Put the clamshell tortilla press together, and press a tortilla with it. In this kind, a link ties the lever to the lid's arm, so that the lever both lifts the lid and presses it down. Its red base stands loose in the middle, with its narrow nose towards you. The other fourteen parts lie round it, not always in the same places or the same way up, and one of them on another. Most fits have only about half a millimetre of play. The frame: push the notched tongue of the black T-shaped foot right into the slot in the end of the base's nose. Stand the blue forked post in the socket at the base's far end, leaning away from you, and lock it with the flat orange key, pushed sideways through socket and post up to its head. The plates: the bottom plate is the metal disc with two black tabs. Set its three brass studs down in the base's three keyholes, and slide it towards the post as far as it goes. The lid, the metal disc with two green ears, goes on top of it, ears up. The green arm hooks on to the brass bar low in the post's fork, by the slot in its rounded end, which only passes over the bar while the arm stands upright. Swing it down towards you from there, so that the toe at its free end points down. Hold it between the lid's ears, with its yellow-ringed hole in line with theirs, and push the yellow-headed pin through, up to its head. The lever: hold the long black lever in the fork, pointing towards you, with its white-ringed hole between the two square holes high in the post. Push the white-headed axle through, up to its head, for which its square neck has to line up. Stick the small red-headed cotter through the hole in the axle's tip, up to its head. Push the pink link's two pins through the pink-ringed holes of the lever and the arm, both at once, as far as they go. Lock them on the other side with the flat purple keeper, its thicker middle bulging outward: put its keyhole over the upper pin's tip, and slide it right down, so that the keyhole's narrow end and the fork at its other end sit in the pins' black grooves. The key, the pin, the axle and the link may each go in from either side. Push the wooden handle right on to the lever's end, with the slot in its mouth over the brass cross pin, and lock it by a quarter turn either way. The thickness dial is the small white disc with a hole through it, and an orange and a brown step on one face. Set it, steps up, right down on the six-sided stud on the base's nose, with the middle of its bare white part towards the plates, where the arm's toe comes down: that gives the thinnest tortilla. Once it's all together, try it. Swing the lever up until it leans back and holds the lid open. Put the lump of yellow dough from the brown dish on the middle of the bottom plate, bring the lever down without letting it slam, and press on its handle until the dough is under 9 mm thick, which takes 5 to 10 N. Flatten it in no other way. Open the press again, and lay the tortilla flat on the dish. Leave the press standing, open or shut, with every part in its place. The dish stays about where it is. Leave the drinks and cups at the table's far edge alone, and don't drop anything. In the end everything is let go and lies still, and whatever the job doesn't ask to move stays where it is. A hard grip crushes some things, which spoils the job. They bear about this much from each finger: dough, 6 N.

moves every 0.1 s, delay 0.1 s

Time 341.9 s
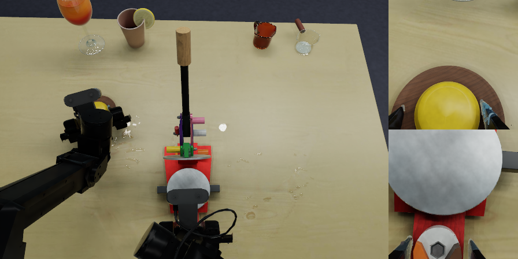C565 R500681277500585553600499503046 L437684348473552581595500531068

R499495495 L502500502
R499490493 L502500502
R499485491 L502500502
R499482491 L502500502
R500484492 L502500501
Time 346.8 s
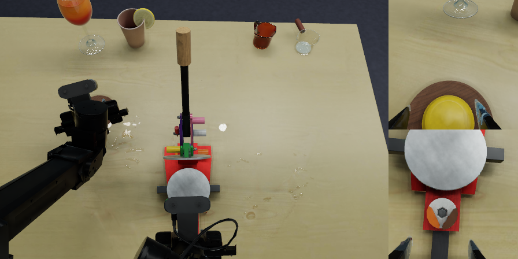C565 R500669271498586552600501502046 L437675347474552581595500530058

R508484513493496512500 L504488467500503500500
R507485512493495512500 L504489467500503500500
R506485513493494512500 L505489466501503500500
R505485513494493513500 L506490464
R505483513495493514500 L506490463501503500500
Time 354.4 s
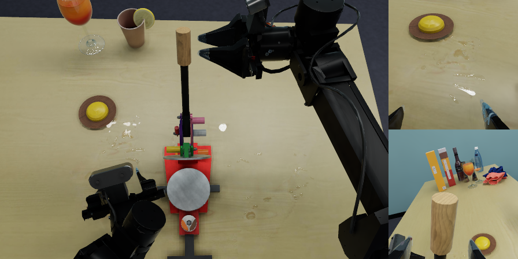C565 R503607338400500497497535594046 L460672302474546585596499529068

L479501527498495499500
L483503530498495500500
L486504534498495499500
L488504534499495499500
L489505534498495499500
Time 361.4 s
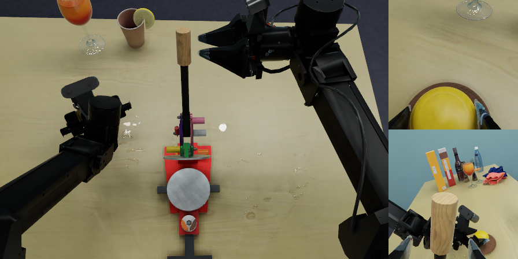C565 R503607338400500497497535594046 L437676349463552577590500543057

hold
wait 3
L497498491
L494497482500501500500
L494495471500502500500
L495494466500504500500
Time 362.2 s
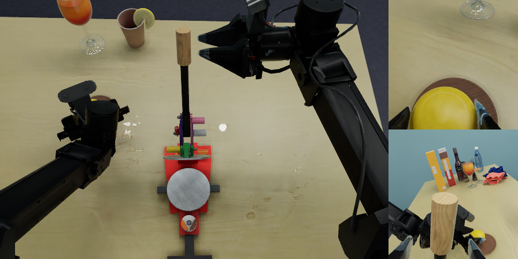C565 R503607338400500497497535594046 L436675345463551578590500543057

L498495469500504500500
L504495469500505500500
L508496466499506500500
L509497465499506499500
L513497466499506499500
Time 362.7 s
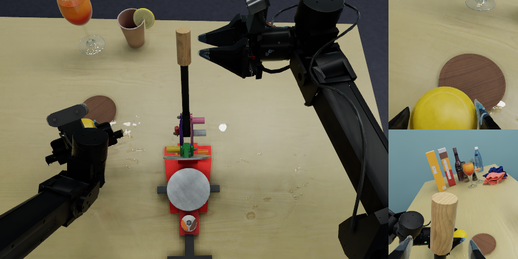C565 R503607338400500497497535594046 L436671329467550580592500538057

L515499465499506499500
L516499466499506500500
L518500467499505500500
L520501468499505500500
L521502468498505500500
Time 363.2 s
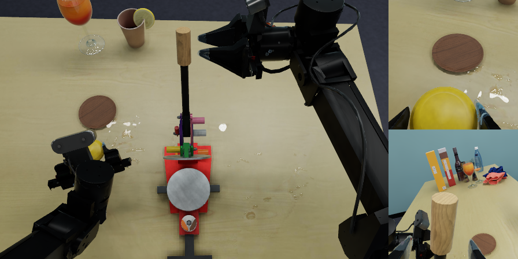C565 R503607338400500497497535594046 L445668314475550583596499529057

L523503471498505501500
L525503472499505501500
L525504474499504501500
L528504477499504501500
L529504479498504501500
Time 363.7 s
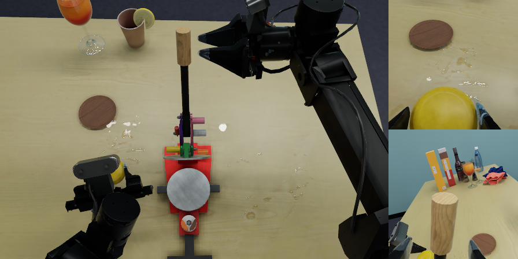C565 R503607338400500497497535594046 L458667302484549585598499519057

L530504481499504501500
L532506485499504501500
L533507487499504501500
L532506489499504501500
L532507492499503501500
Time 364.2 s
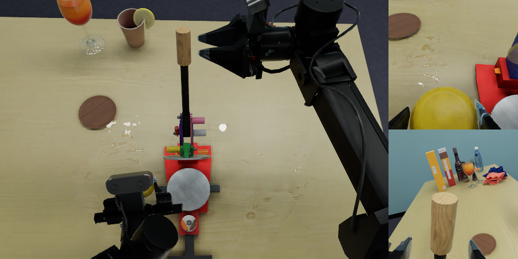C565 R503607338400500497497535594046 L475667295492549587599498511057

L534508496499503502500
L530508497499503502500
L527508500499502502500
L523508503500501502500
L520508503
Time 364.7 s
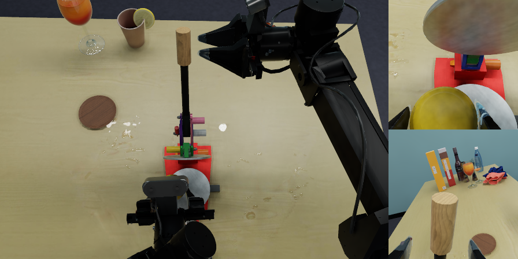C565 R503607338400500497497535594046 L491668295497549587600498505057

L512507502499501502500
L508509502
L506512502
L507513502
L505509501
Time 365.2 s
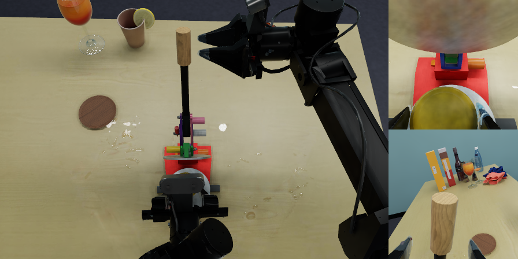C565 R503607338400500497497535594046 L498670297497549587600499504057

L502509501
L500511500
L499513500
L499513499
L498512499
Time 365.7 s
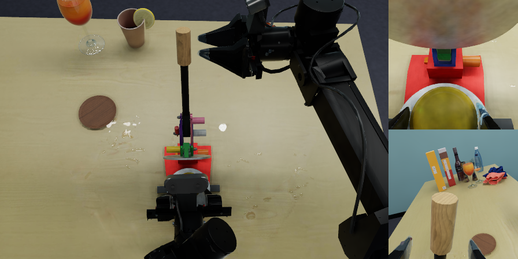C565 R503607338400500497497535594046 L499673297498548587600498503057

L498509499
L498507499
L498507498
L497507498
L497506499
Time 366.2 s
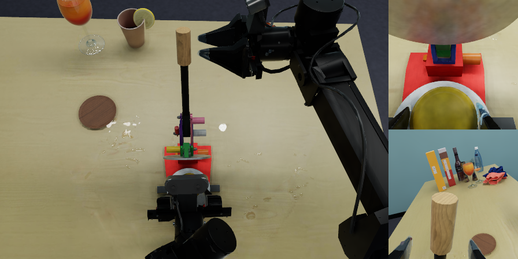C565 R503607338400500497497535594046 L499674297498549587600498504057

L498504499
L499503499
L499502499
L499502500
hold
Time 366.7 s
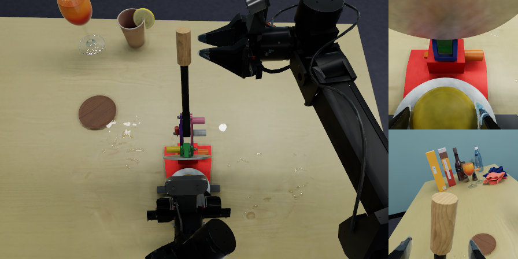C565 R503607338400500497497535594046 L499675297497549587600499504057

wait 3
L500500500501500500500
L499501500502501500500
L500503500
L501503500
L501504501
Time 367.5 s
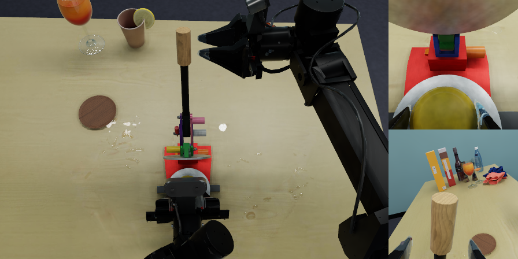C565 R503607338400500497497535594046 L498677297498548587600499503057

L500505501
L501503500
hold
hold
hold
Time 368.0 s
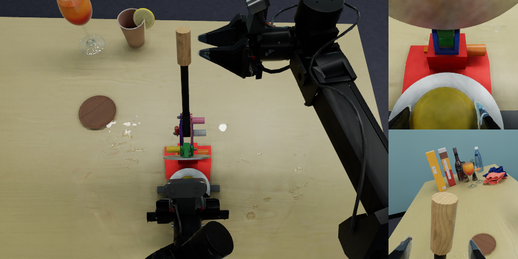C565 R503607338400500497497535594046 L498678297498548588600499503057

R490501500499499501500 L500500500500500501512
R480503500498499502500 L500500500500500500512
R475502500 L500499498500500500509
R477500501 L500497495
R488500502 L499493488
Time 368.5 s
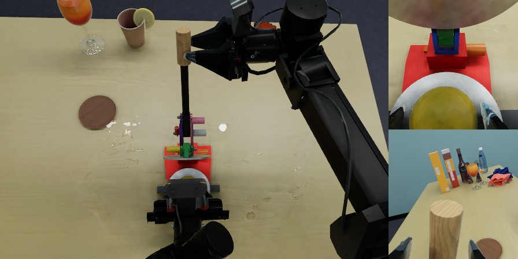C565 R496607337400499494494536593046 L499678297497548588600500503068

R496500503 L499490483
R500500502 L497487482498501499500
R501500502 L494487483496502500500
R501500502 L489489489492506500500
R501501502 L487492493488510500500
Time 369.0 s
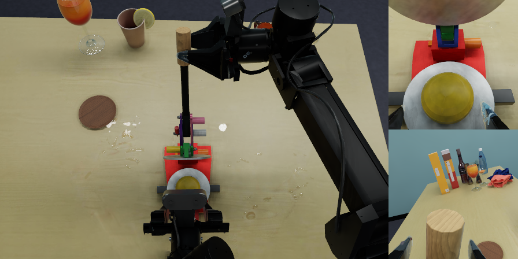C565 R494607337400499495495535593046 L498674289500550586600500500068

L484493498486515499500
L484493500487517499500
L485494500489520498500
L486494499490521497500
L486493498493523495500
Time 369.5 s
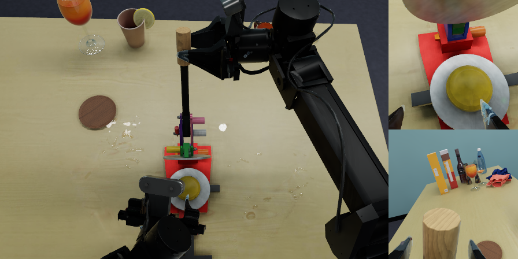C565 R494607337400499496495536593046 L489670289519565574598495480068

L487491498496523494500
L489490498500524493500
L491488499503524492500
L491488499505524491500
L491487499507523491500
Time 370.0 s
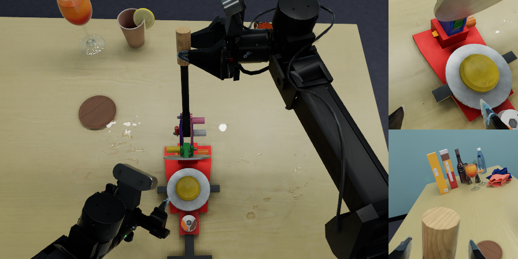C565 R494608337400499496496536593046 L480668289545565561586485452068

L491487499510522491500
L492486499512522491500
L492485498513521491500
L492485498514520491500
L497490497510514493500
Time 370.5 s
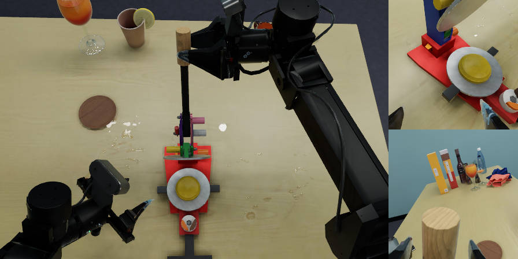C565 R494608337400499496496536593046 L473664290568550553568484428068

L498491497510513494500
L497490497511512494500
L495491498511512494500
L499492497508509496500
L500492497507509496500
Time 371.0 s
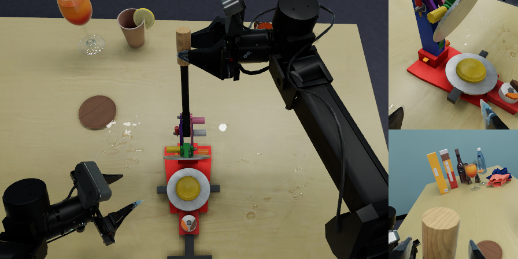C565 R494608337400499496496536593046 L470662290578539549555491417068

L498492496508509496500
L496492497509509495500
L497492497510510495500
L499494496507508496500
L502494495504505497500
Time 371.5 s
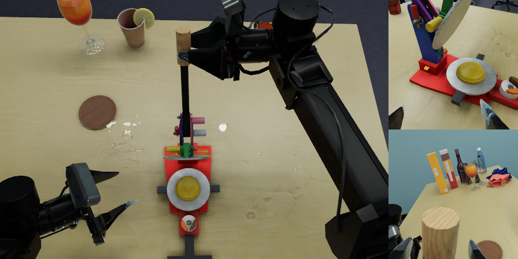C565 R494608338400499496496536593046 L467660291584530545548499412068

L503495495501504498500
L503496496500503498500
L503496496500503498500
L502495497501503498500
L502496498
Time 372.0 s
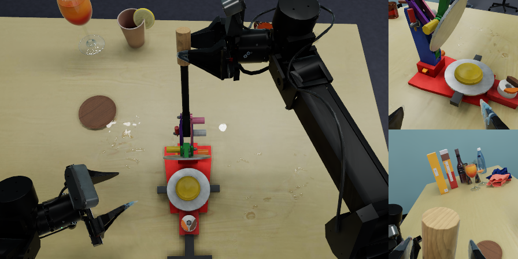C565 R494608338400499496496536593046 L468660290585529544546500411068

L501497499
hold
hold
R500500500500500500460
R500500500500500500460
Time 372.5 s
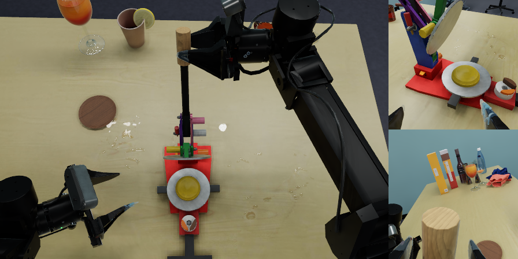C565 R494608338400499496496536593040 L468659290586528542544500410068

R500500500500500500467
R500500500500500500476
R500500500500500500476
R500500500500500500476
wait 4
R500498494504500500490
R500497487507500500490
R499495475514499500490
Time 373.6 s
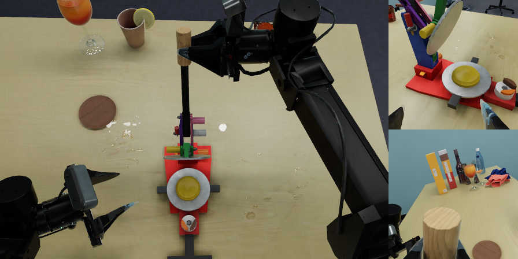C565 R495607337400499497497535594025 L468659290586527542544500410068

R498494467519498500490
R498495461522498500490
R498497461523499500490
R498501462523499500490
R498503462523499500490
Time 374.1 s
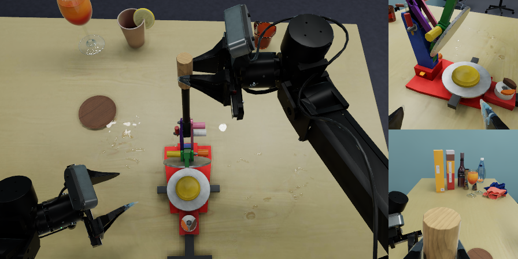C565 R495604321400499496496506600025 L468659290586527542544500410068

R499506462524500500490
R499509463524500500490
R499511465523500500490
R499513466523500500490
R498516466523500500490
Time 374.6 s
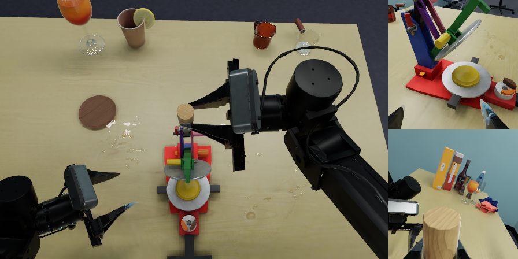C565 R496607302400499495495470595025 L468659290586527542544500410068

R498518467523500500490
R499521469523500500490
R499523470523500500490
R499525472524500500490
R498527473524500500490
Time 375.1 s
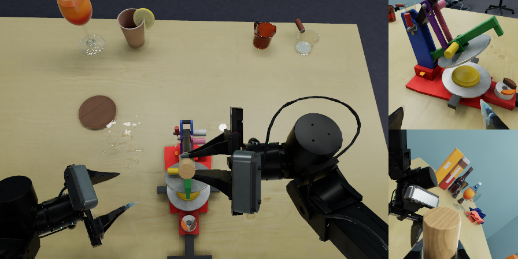C565 R497616286400500495496438579025 L468659290586527542544500410068

R499529476523501500490
R499530478523501500490
R499531481523500500490
R498532482523500500490
R498529486521500500490
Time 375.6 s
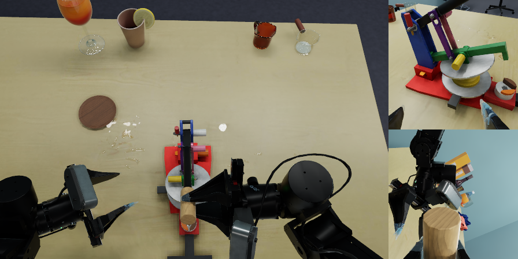C565 R497630275400500495497415552025 L468659290586527542544500410068

R499527489519500501490
R499522492516500501490
R499519494514500501490
R499518495513500500490
R499518496512500500490
